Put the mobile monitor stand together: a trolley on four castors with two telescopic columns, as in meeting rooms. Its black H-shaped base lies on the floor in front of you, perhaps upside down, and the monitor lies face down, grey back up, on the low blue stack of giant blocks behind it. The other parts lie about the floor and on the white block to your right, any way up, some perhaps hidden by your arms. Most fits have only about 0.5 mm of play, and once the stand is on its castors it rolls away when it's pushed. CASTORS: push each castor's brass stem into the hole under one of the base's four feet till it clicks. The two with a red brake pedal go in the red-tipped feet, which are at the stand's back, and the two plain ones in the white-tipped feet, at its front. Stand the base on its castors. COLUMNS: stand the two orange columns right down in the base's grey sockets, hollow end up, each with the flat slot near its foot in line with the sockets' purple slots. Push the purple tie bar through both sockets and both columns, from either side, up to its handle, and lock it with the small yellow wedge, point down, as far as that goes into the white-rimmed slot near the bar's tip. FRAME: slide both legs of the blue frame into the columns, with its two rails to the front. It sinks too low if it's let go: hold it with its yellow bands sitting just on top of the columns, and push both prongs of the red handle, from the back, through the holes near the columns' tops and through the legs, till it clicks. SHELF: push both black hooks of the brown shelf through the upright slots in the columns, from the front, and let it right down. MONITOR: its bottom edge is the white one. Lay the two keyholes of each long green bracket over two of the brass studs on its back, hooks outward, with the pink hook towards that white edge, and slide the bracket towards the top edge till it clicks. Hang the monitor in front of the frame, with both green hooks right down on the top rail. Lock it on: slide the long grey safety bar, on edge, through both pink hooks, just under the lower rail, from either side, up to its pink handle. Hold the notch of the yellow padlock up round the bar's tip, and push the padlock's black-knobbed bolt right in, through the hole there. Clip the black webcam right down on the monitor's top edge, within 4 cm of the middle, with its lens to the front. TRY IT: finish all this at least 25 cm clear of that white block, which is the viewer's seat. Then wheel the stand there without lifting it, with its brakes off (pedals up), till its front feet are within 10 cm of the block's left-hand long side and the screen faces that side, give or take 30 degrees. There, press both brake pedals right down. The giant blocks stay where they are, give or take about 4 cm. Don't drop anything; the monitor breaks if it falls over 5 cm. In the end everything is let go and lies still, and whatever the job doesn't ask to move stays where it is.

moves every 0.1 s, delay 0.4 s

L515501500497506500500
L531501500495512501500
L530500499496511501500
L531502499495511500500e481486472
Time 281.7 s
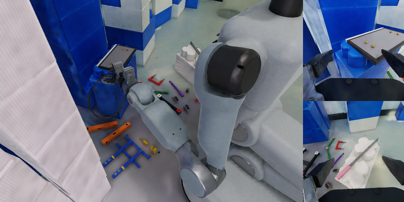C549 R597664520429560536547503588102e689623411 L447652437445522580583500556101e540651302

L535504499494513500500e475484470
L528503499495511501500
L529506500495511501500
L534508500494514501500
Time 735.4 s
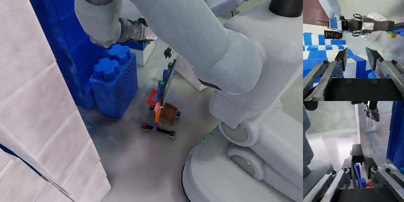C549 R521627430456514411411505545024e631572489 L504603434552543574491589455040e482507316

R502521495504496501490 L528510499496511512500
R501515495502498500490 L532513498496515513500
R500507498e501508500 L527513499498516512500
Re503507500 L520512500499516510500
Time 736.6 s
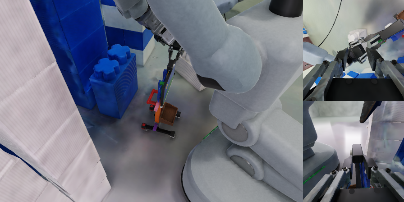C549 R522636424468525409406497533024e624573489 L527614432557572540430568477040e483503331

L489500505505515509500
L489498505505515509500
L490498504505516509500e508494513
L489497505506517508500e514489516
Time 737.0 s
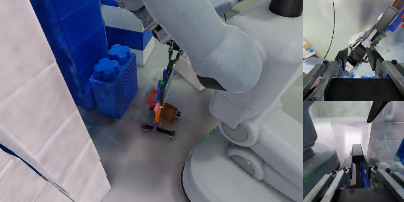C549 R522636424468525409405497533024e624573489 L525615433557576531419559501040e481505335

L485498505505516509500
L484498505505515510500
L487498506505516509500e514491514
L489498505505517509500e517490517
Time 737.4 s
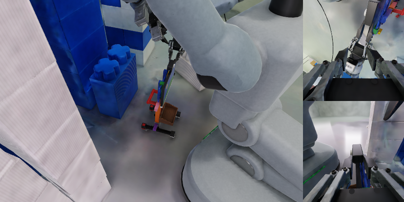C549 R522636424468525409405497533024e624573489 L521614434554581523416548526040e483503340

L485500504504516510500
L486500504504516509500
Re502505500 L488501505503517508500
Re502505500 L489503504503518507500
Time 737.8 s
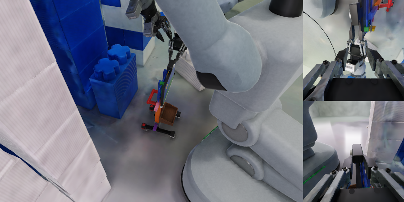C549 R522636424468525409405497533024e624573489 L515614435547587517420534549040e487501345

L489505504503518507500
L491507503502518505500
L493509503502519504500e489512511
L493513502502519502500e484516511
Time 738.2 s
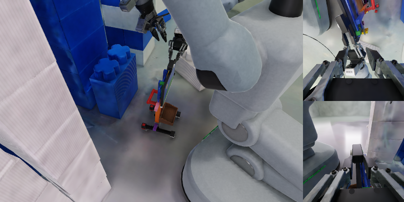C549 R522637424468525409405498533024e625574489 L509615436539591510432521570040e490500350

L497514502502519500500
L498518501501519498500
L499520501500519496500
L500524500500518494500e480527517
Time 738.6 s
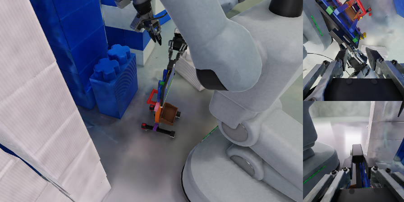C549 R522636424468525409405497533024e625574489 L506619436535594503452515587040e487503356

L501525500501517493500e478531515
L504526500502517490500
L504527499502516489500
L503528498502515489500
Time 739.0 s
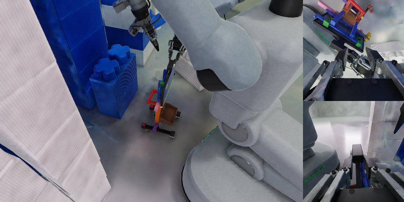C549 R522636424468525409405497533024e625574489 L505627436538592493479516597040e482512362

L503528498503515488500
L502517500502508492500
L501516500502506493500
L502515501503508492500
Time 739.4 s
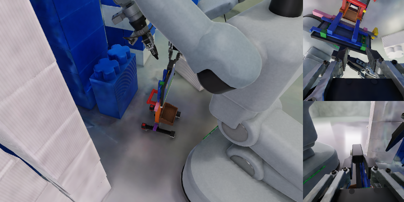C549 R522636424468525409405497533024e625574489 L506637435548586485506514599040e475524368

L502518498502508492500
L501511500501504495500e489523500
L501508501501503496500e489522497
L502507502503504495500
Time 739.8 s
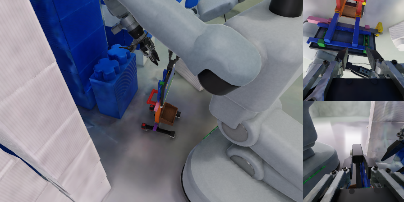C549 R522636424468525409405497533024e625574489 L508645434556580480520509597040e470534372

L502509501502504495500
L501508500501503496500
L501507500502503496500
L502507500502504496500e493520498
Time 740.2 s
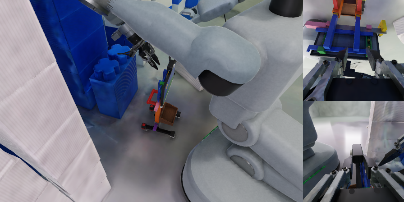C549 R522636424468525409405497533024e625574489 L508649434561577478528505596040e467543373

L501508500501503496500e493522497
L502504502501501497500
hold
hold
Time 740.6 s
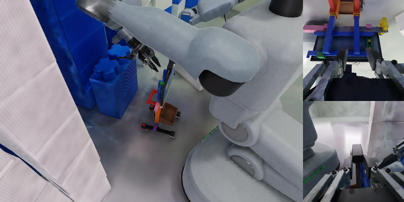C549 R522636424468525409405497533024e625574489 L508652433563574476533502594040e466548373

hold
hold
R500501499
R500502498499501500490
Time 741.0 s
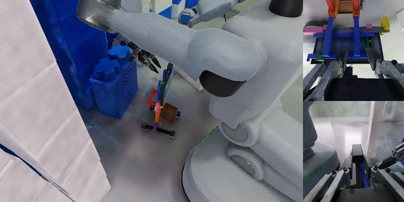C549 R522637424468525409405498533024e625575489 L509653434565572476534501594040e464552373

R500504498
R501505499
R500504500
R499503501
R499503501
R500503500
R500503500
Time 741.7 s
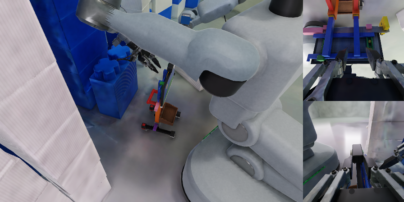C549 R522638423467524409406498533024e625575489 L509653434565572476534501594040e464552373

R500503500
R499505500
R499507500e500509499
R499508501e500510499
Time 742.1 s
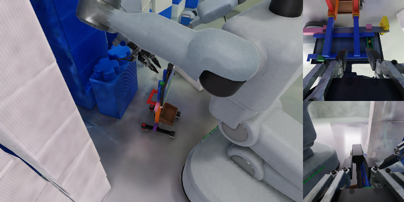C549 R522638424467524409406498533024e625576489 L509653434565572476534501594040e464552373

R499507501
R499505501
R499504500
R499504501
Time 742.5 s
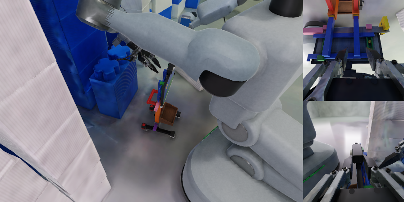C549 R522641423467524409406498533024e625578489 L509653434565572476534501594040e464552373

R499505501
R500504500
R500504500
R500505500
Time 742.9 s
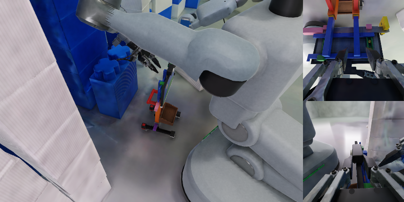C549 R522642424467524409406498533024e624579489 L509653434565572476534501594040e464552373

R500505500e501507499
R500500500
R500500500
hold
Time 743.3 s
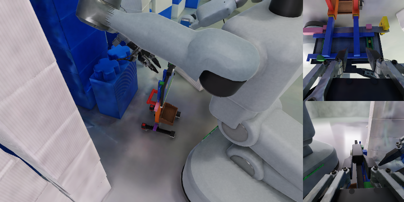C549 R522643424467523409406497533024e624580489 L509653434565572476534501594040e464552373

hold
hold
R500501500500500501515
R500500500500500501515
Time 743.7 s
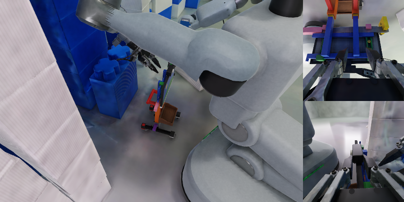C549 R522643423467523409406498533024e625581489 L509653434565572476534501594040e464552373

R500500500500500500513
hold
hold
hold
hold
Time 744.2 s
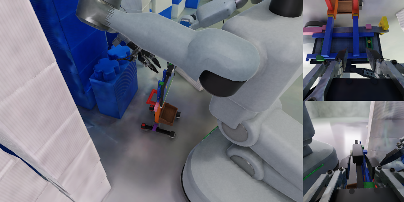C549 R522643423467523409406497533037e625581489 L509653434565572476534501594040e464552373

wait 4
R505495514 L506507497
R510490527 L512514495500499500500
R511479522 L514516492
R511470507 L512514491e495512495
R509474498 L508509494e495512494
R509475493 L509506497
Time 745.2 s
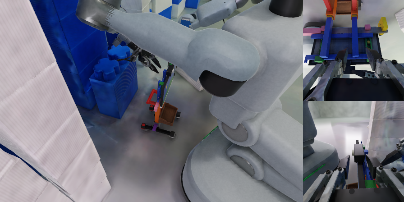C549 R524641428468523408405498532037e627580489 L511655434565573478533499594040e464553372

R511471489 L508506498
R511465487 L508508497
R507476490 L506506497
R508476490 L504503497499500500460e497508496
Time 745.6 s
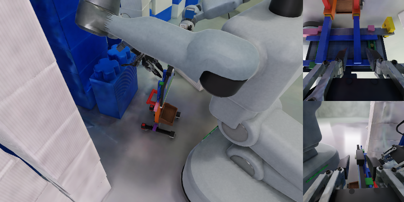C549 R528632429467524409406498533037e634575488 L514659432565573477533500594040e463556372

R510471488 L502502498499500501460e496509495
R510467488 L503501499500500500471
R507476490 L503500499500500499485
R506481492 L502500499500500499485
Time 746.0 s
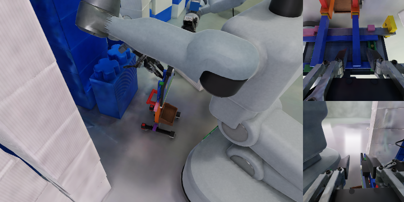C549 R532621425467524409406498533037e640570487 L515661431564573477533500594029e462557371

R506482493 L502501499500500499484
R506483494 L502501499
R505486494 L502501499
R504489495 L502501499
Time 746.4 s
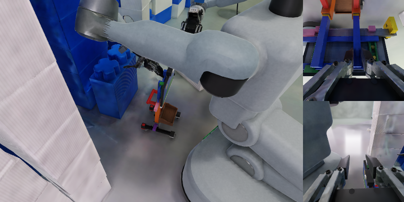C549 R535611421467524409406498533037e646567486 L515661431564573477533500594016e462558370

R502490496 L502501499
R502492497 L502500500
R502492498 L502500500
R502493498 L501500499e498506497
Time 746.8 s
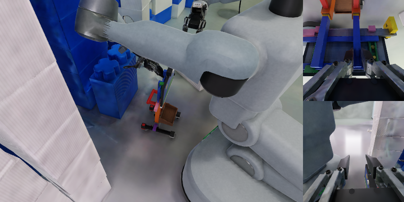C549 R537605419467524409406497533037e648566485 L515661431565573477533500594016e462559370

R502492497 Le498506497
R502495498
R501497499
hold
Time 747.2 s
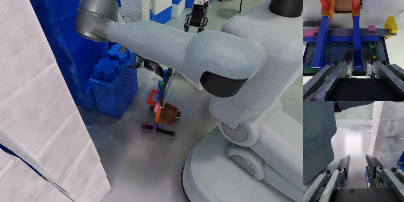C549 R537602418467524409406497533037e650565484 L516661431565573477533500594016e461559370

hold
hold
hold
hold
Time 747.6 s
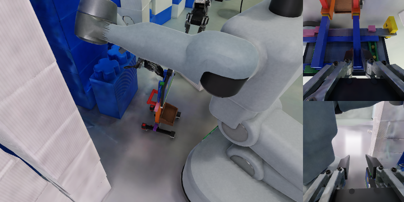C549 R538601417467524409406497533037e650564484 L516661431565573478533500594016e461560369

hold
hold
hold
hold
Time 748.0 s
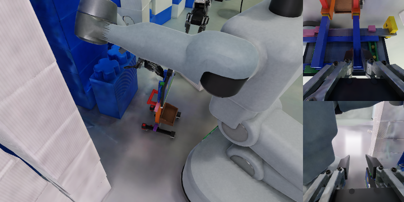C549 R538601417467524409406497533037e651564484 L516661431565573477533500594016e461560369

L501501506500497500490
L502501512500494500490
L502501516500491500490
L501501517500491501490
L501501521500489501490
L501501525500487501490
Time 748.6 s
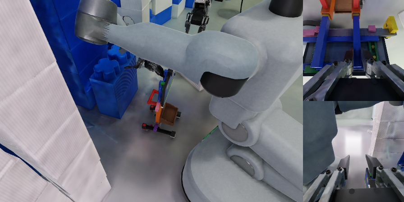C549 R538601417467524409406497533037e651564484 L516661433566572480529500596016e461560369

L502501528501485500490
L502501529501485500490
L502501528500486500490
L503501527500486501490
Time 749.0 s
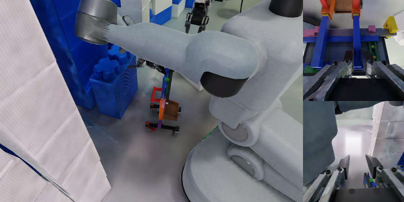C549 R538601417467524409406497533037e651564484 L518661441568572490514501599016e461561369

L504501528500486501490
L505501527500487500490
L506501526500488500490
L507501526500488500490
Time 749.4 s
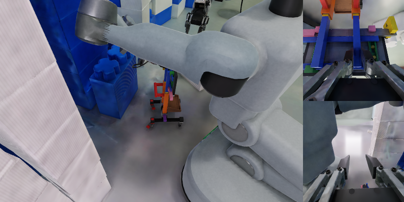C549 R538601417467524409406497533037e651564484 L519661453569573506492500600016e461561370

L507501526500489500490
L507501527500489500490
L507501527500489500490
L507501527500490500490e503509508
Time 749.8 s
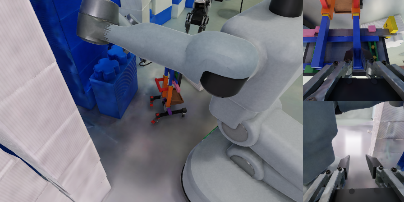C549 R538601417467524409406497533037e651564484 L521661464566573519472500596016e462562371

L507501527500491500490
L507501528500491500490
L507501527500492500490
L507501527500493500490
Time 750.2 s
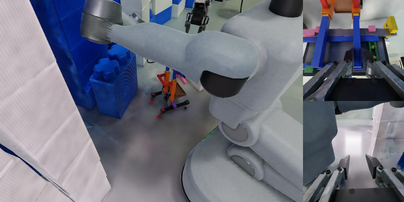C549 R538601417467524409406497533037e651564484 L524661475562573529458501591016e463563374

L507501527500493501490
L507501528500494501490
L504501516500497500490
L503501515500497500490e504510507
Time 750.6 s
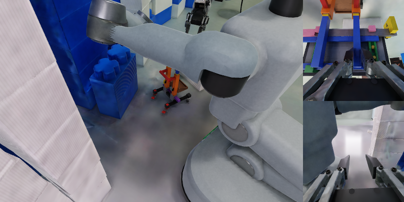C549 R538601417467524409406497533037e651564484 L527661486559572536447501585016e466566379

L503501516500497500490e505511508
L504501518
L501501510500498500490
L501501509
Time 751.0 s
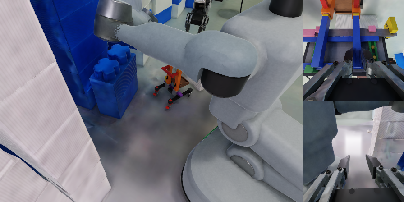C549 R538601417467524409406497533037e651564484 L530661494556573539442501582016e469568384

L501501509
L502501509
L501501508e503509503
L501501508500499501490e502510502
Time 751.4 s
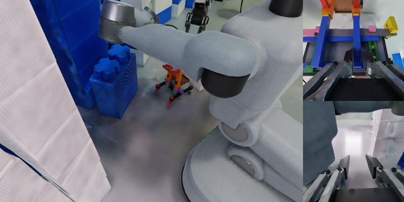C549 R538601417467524409406497533037e651564484 L531661499556572541440501580016e471571387

L501501508
L501501507
L500501505
L499501502
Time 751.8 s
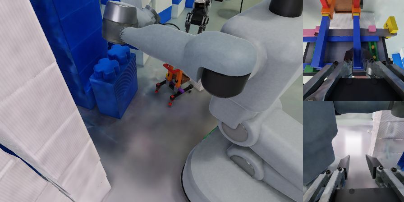C549 R538601417467524409406497533037e651564484 L533661502555573541440501580016e473572389

hold
hold
hold
hold
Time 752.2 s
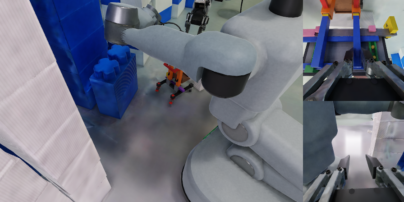C549 R538601417467524409406497533037e650564484 L533661504555573541440501580016e474574390

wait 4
R497515502504499499500
R494530503509499498500
R492537503511498497500
R495524501507498498500
R496524502506499498500
R496533504509499498500
R497538504510498498500
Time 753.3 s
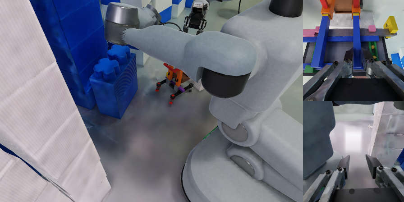C549 R536610418469534411405496531037e647564485 L533661504555573541439500580016e474574390

R498525502506498498500
R499525502506498498500
R500533504509498498500
R501538504509498497500
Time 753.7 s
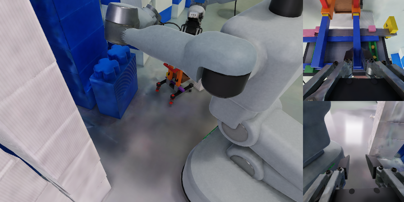C549 R534622420471545415404494529037e643564486 L533661504555573541439500580016e474574390

R501525502506499498500
R501525503506499498500
R502532505508498498500
R503538505509498498500
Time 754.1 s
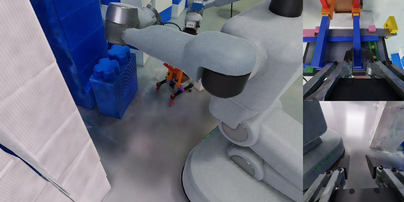C549 R534634422475555420404493526037e639564487 L533661504555573541439500580016e474574390

R502525503505499498500
R503525503505499498469
R503533507508498498469
R505538507509498497478
